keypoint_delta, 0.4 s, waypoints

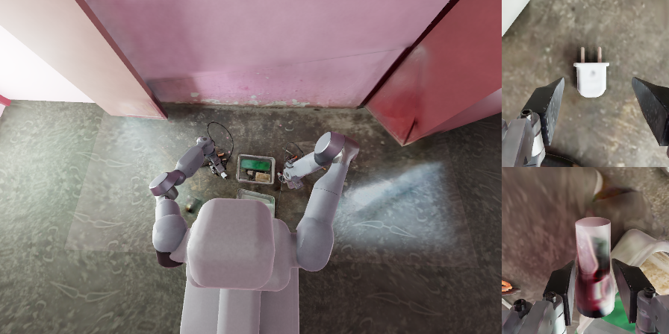R 195 1304 346, -8 99 14, -89 0 -46, 32. L -203 1375 396, 21 94 -27, -79 0 -61, 56. Camera 1433, -1 95 30, 100 1 0

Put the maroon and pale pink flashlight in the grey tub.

R379473526449500480521500494 L500500500496500497503500503
